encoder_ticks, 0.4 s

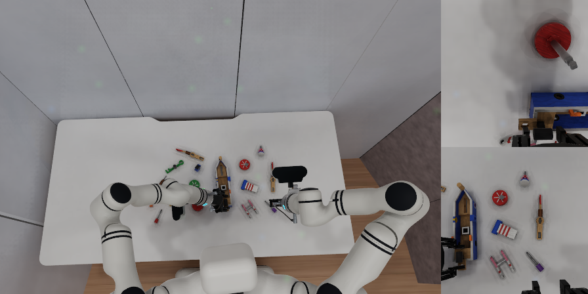R joints 86 48 6 125 78 -47 -88, 280 -184 205, 19 4 -98, 5 -100 -3, 30. L joints -74 -88 -1 -75 -120 16 44, 313 -4 63, 4 -50 -86, 100 9 -1, 41. Camera 68 22 1350, 34 -1 -94, -3 -100 0
3022,2599,2120,3474,2935,1515,1049,30,1203,1045,2037,1189,688,2235,2547,41

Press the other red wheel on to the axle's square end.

3022,2599,2120,3474,2935,1515,1049,30,1201,1046,2041,1186,693,2230,2546,7
